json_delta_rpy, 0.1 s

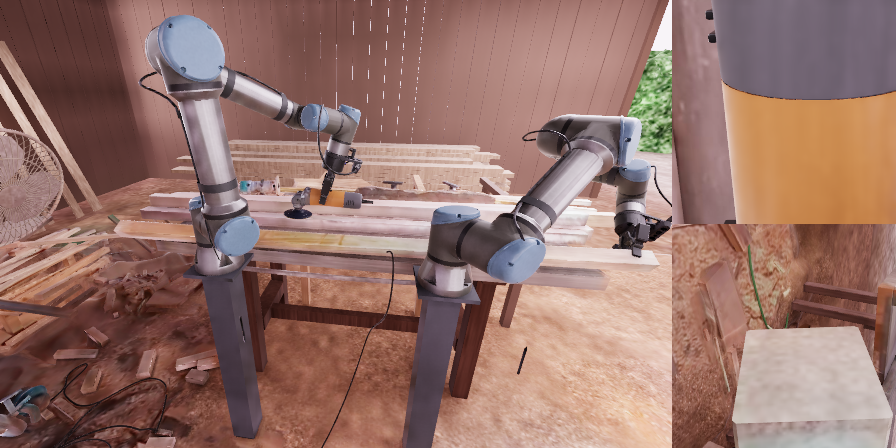R 163 -938 51, -81 35 -47, -49 3 87, 46. L 227 51 171, -4 27 -96, -100 -7 2, 62. Camera -779 -143 516, 91 13 -40, 15 -99 0

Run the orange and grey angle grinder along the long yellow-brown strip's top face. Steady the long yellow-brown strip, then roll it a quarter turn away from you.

{"right": {"position": {"x": -0.4, "y": 0.0, "z": -0.8}, "rotation": {"roll": 0.1, "pitch": 0.1, "yaw": -0.1}, "grip": 0.06}, "left": {"position": {"x": 0.0, "y": -1.5, "z": 0.4}, "grip": 0.25}}
